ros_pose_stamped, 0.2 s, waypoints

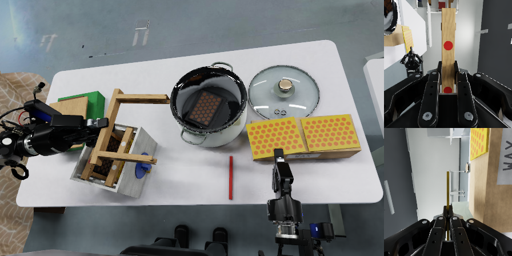R 346 -296 141, 100 4 -1, -1 2 -100, 5. L 338 89 318, 21 -97 8, 0 8 100, 21. Camera 166 -195 726, 38 20 -90, 10 -98 -18
right_pose: {position: {x: 0.3457, y: -0.2964, z: 0.1412}, orientation: {x: -0.509, y: 0.498, z: -0.480, w: 0.512}}
right_gripper: {position: 0.0046}
left_pose: {position: {x: 0.3379, y: 0.0890, z: 0.3182}, orientation: {x: 0.673, y: 0.081, z: 0.071, w: 0.731}}
left_gripper: {position: 0.0206}

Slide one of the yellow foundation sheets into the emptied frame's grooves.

right_pose: {position: {x: 0.3366, y: -0.2800, z: 0.1890}, orientation: {x: -0.564, y: 0.430, z: -0.421, w: 0.565}}
right_gripper: {position: 0.0000}
left_pose: {position: {x: 0.3379, y: 0.0890, z: 0.3180}, orientation: {x: 0.673, y: 0.081, z: 0.072, w: 0.731}}
left_gripper: {position: 0.0000}
